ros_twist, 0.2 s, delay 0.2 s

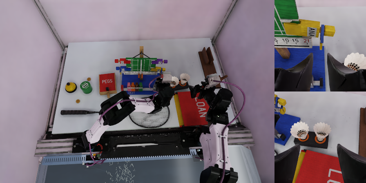R 261 -291 189, 95 27 -17, 27 -96 0, 70. L 349 -113 136, 100 -5 -5, -5 -100 0, 24. Camera -184 38 978, 47 -1 -88, -4 -100 -2

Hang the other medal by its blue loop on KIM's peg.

right_twist: {linear: {x: 0.000, y: 0.000, z: 0.000}, angular: {x: 0.00, y: 0.00, z: 0.00}}
right_gripper: {position: 0.070}
left_twist: {linear: {x: 0.002, y: 0.001, z: 0.000}, angular: {x: 0.00, y: 0.00, z: 0.00}}
left_gripper: {position: 0.024}
